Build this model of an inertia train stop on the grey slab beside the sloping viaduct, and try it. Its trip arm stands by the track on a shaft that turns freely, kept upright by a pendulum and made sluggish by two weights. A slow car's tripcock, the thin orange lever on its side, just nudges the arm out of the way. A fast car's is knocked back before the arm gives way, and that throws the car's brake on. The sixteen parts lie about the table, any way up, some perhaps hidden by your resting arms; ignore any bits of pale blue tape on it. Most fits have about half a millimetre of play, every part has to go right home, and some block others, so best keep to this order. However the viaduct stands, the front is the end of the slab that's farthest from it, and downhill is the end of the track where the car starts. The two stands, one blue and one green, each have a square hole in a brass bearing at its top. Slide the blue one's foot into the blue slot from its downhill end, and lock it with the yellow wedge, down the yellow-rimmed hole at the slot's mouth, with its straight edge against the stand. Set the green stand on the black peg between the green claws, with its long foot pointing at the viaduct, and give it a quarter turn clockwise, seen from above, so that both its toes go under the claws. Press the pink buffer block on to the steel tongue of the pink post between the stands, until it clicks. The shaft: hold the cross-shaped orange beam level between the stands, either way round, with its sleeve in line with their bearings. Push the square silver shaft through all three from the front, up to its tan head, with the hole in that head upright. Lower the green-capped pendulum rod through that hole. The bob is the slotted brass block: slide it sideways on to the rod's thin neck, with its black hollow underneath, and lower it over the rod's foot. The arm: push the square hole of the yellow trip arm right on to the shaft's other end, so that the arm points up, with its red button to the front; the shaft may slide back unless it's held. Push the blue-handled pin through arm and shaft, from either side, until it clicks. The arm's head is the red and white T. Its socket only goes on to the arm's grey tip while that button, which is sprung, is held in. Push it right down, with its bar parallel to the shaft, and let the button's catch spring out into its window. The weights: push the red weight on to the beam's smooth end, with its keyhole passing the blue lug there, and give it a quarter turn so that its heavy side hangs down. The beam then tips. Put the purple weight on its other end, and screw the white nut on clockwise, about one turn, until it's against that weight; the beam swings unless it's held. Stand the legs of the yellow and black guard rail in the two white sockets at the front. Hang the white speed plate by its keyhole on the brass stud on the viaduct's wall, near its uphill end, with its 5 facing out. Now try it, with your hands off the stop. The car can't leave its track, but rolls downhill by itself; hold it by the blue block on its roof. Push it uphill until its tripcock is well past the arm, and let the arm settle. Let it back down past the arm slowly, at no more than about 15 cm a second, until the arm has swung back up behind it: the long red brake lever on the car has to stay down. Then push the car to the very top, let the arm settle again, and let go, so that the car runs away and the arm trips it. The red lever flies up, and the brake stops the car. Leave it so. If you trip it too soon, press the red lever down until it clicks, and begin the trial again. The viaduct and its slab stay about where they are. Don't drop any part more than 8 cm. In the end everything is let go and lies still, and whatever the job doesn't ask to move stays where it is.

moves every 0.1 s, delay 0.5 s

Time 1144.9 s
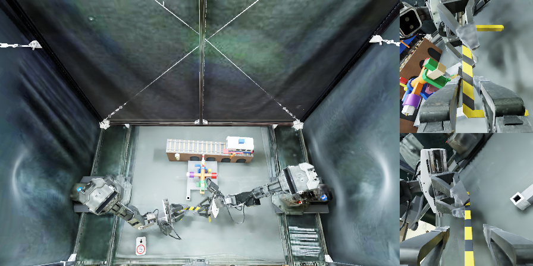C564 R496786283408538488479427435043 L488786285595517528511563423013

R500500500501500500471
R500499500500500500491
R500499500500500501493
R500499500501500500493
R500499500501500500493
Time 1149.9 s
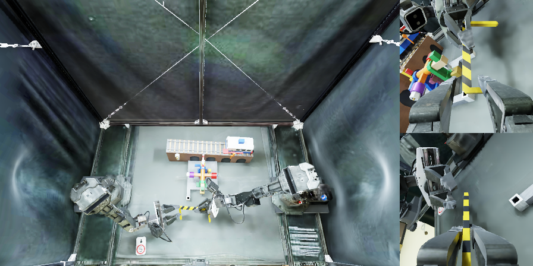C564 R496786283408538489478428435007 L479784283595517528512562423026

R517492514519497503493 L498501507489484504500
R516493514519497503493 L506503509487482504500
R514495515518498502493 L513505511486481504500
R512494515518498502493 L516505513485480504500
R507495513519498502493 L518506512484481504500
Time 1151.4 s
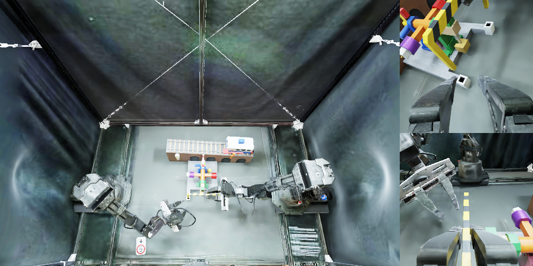C564 R506776299403526501499499400007 L485789291567548557548532418026

R499506501 L514498499491495499500
R498506500 L514498499491494499500
R499506500 L514497499491495499500
R499506500 L512498500495497499500
R499505500 L509497501497498499500
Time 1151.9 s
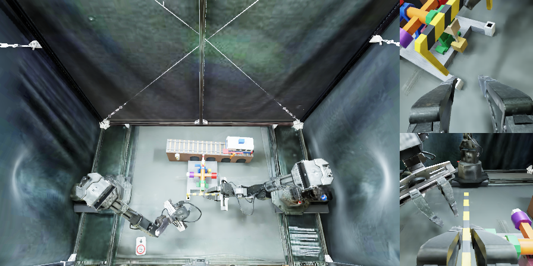C564 R506776299403525501499500400007 L489790291560556557556521420026

R499507500 L507497501
R499507500 L507497501
R499507500 L508497501
R499506500 L508496501
R499506500 L507497501
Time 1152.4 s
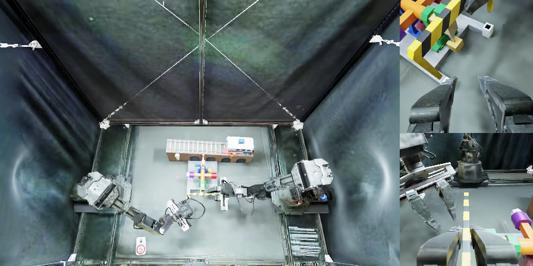C564 R506776299403525501499500400007 L491790291557562555561514422026

R499504500 L507497501
R499504500 L507497501
R499504500 L507497501
R499502500 L507497501
R499502500 L506498501
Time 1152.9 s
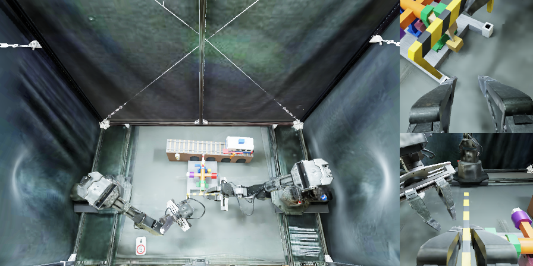C564 R506777299403525501499500400007 L491790291557562554561513422026

L504498501
L502499500
hold
hold
hold
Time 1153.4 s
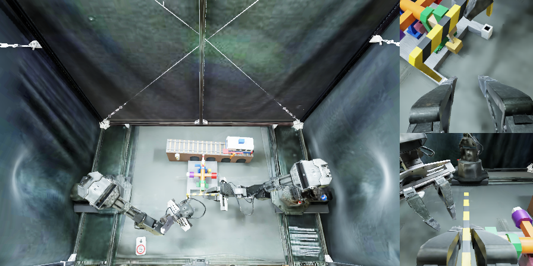C564 R505777299403526501499500400007 L492790291557562554561512422026

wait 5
R500507500
R500512501501500499493
R500510501
R501509501
R501509500
R501510500500501499493
R501509501
R502509500
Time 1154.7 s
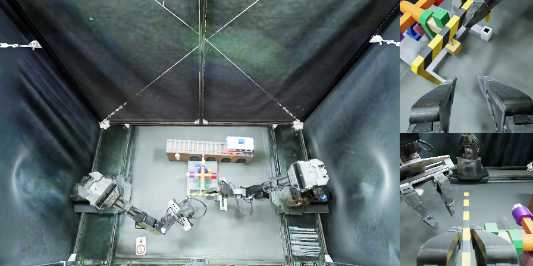C564 R505780300404527502498500400007 L493789291557562554561512422026

R501509499
R501509498
R502506498
R502502498
R502502497
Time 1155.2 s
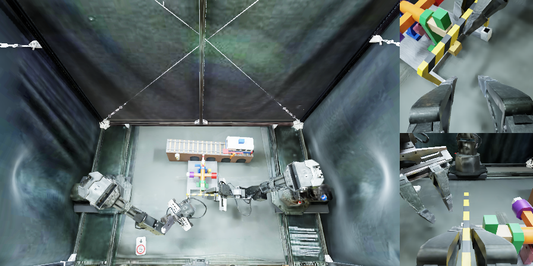C564 R505784300404527503497501400007 L493789291557562554561512422026

R502502498
R502501497
R502502498
R502502497
R502502497
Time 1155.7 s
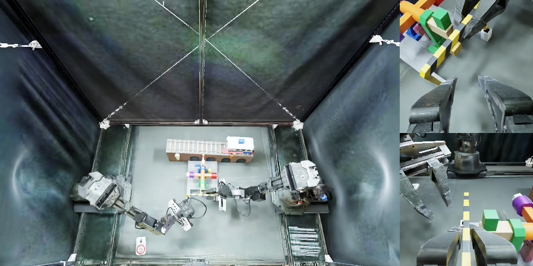C564 R505786301404527504497501400007 L493789291557562554561512422026

R502501498
R502501497
R502501498
R502501497
R502501498
R502501497
R502501498
R502501496
R502502495500499499493
R502502495
R502502495
R502501496
R502502496
R502501496
R502501496
R502501496
R502501496
R502501496
R502501496
R502501496
R502501496
R502501497
R502501498
R502501499
R502501499
R502501499
R502501499
R502501499
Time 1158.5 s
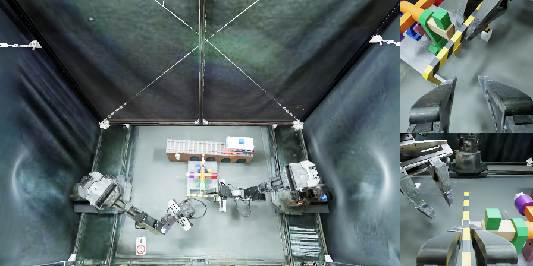C564 R505786300404528503497501400007 L493789291557562554561512422026

R502501499
R502501499
R502500499
R502501499
R502502499
R502503500
R502504500
R502505500
R502505500
R502503500
R502503500
R501502500
R501502500
R501502500
R501502500
R501502500
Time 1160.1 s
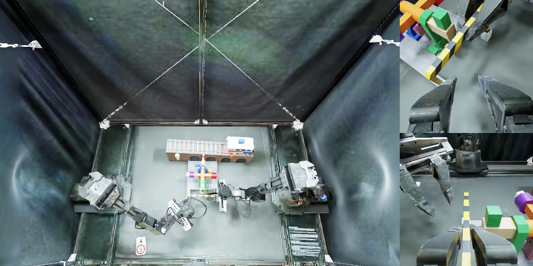C564 R505787300404528503497501400007 L493789291557562554561512422026

R501502500
R501502500
R501502500
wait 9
R501502501
R501503501501500500493
R501504501
R500504501
R500504501
R501503501
R501503501
R501502501
R501502501
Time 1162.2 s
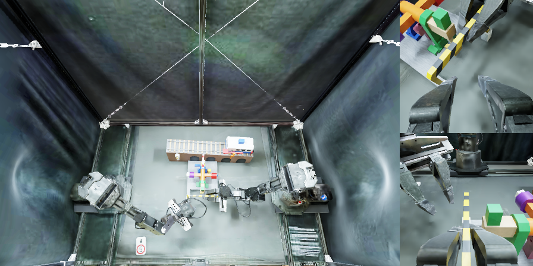C564 R505788300404527503498502400007 L493789291557562554561512422026

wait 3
R500504501
R500507501
R500509501
R500510501
R501510501
R501507501
R500504501
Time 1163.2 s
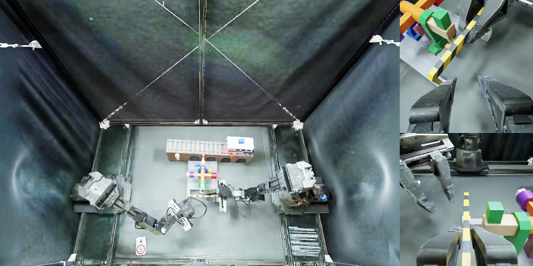C564 R505789300404527503498502400007 L493789291557562554561512422026

R500503501
R500503501
R501503501
R500503501
R500503501
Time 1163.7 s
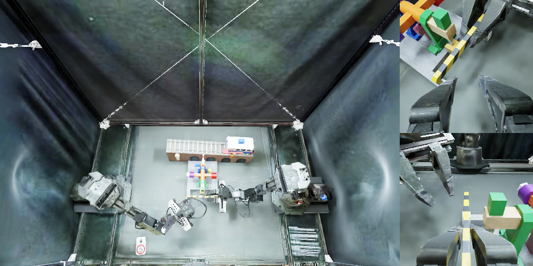C564 R506792299404527502498503400007 L493789291557562554561512422026

R500503501
R501503501
R501503501
R500502501
R500502501
R501502501
R501502501
R500502501
R501502501
R500502501
R501502501
R500502501
R501502501
R501502501501500499516
R500502501500500499516
R500501501500500499512
R499497501
R498496501
R498495501
R498495502
R498495501
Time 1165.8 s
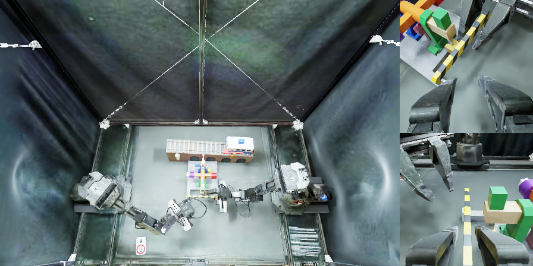C564 R506794299404529502498503400021 L493789291557562554561512422026

R497495501
R498495501
R497495501
R498495501
R498495501
R497495502
R497495501
R498495501
R498495501
R497495501
R498495501
R497495501
R497495501
R498495501
R498495501
R498495502
R497495501
R511491500 L494500496500508502500
R524487501 L487502492500516504500
R532480499500500503500 L482501488500521504500
R535477497500500504500 L480501487500523504500
R534473497499500503500 L479501485500523504500
R534471498499499501500 L479501485500523504500
R523477500 L485501488499517503500
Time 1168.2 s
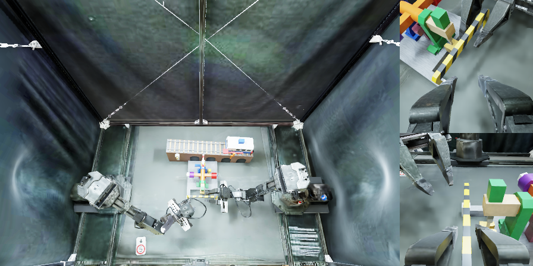C564 R510795300405531503498503400022 L492790290559563552557513419026

R520478507501500498500 L485502489499515502500
R521474514502502496500 L484502489500516502500
R520474518502503496500 L484502490500515502500
R519476523502504495508 L484502488499517502507
R519477527504505494508 L482502488499518502507
